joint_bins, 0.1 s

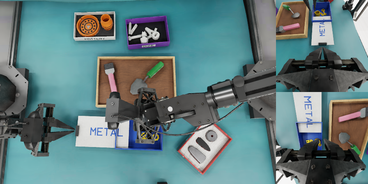R joints 11 21 13 -6 40 20, -84 -4 56, 0 29 -96, 100 -6 -2, 19. L joints -51 -2 74 -62 -39 22, -120 218 38, -4 -76 -65, -100 7 -1, 1. Camera -128 -3 673, 20 0 -98, -2 -100 0

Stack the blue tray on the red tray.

128 128 128 128 128 128 70 128 128 128 128 128 128 8
